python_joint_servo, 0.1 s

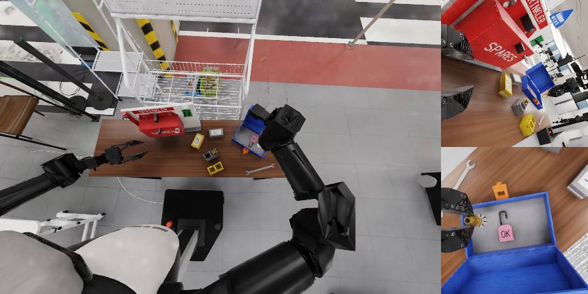R joints -64 -65 73 -89 -6 62 75, 455 -470 162, -2 3 -100, 76 -65 -3, 16. L joints -39 68 -87 -87 27 -41 -14, 416 150 149, 39 -88 -26, -87 -26 -41, 43. Camera 240 -253 854, 26 0 -97, 2 -100 0
right.servo_j([-1.115, -1.133, 1.272, -1.550, -0.106, 1.084, 1.310])
right.gripper.move(0.016)
left.servo_j([-0.687, 1.182, -1.512, -1.514, 0.478, -0.714, -0.243])
left.gripper.move(0.043)

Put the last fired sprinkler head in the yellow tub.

right.servo_j([-1.141, -1.186, 1.299, -1.673, -0.092, 1.008, 1.373])
right.gripper.move(0.000)
